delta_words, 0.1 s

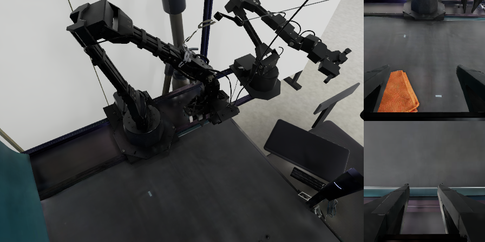R 83 646 488, 6 100 -6, -87 2 -49, 27. L 198 437 -97, -49 20 85, 86 -2 51, 66. Camera 712, 0 80 60, 100 0 0

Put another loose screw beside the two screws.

R left 22 down 4 away 37 ccw 1 tipleft 2 open 1 L right 0 tipaway 0
